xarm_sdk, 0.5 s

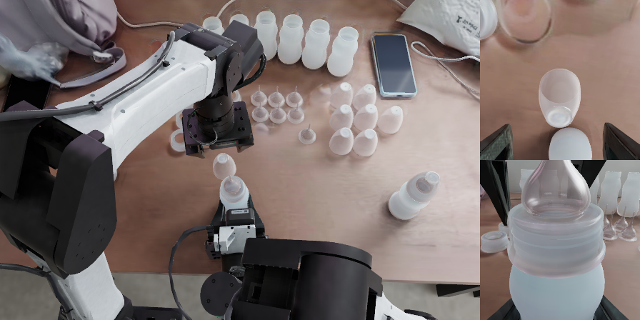R 213 45 49, 99 12 -8, 12 -99 2, 45. L 302 76 82, -2 1 -100, 21 -98 -2, 63. Camera -5 -1 704, 42 6 -91, 5 -100 -4
right.set_servo_cartesian([213.3, 45.4, 49.0, 164.9, -85.2, 21.8])
right.set_gripper_position(388)
left.set_servo_cartesian([302.5, 76.3, 81.5, -178.9, 1.2, 12.0])
left.set_gripper_position(543)

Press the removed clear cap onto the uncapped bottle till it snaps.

right.set_servo_cartesian([211.4, 47.4, 49.4, 165.4, -85.1, 21.9])
right.set_gripper_position(323)
left.set_servo_cartesian([299.3, 75.7, 34.8, -179.2, 0.9, 12.6])
left.set_gripper_position(545)
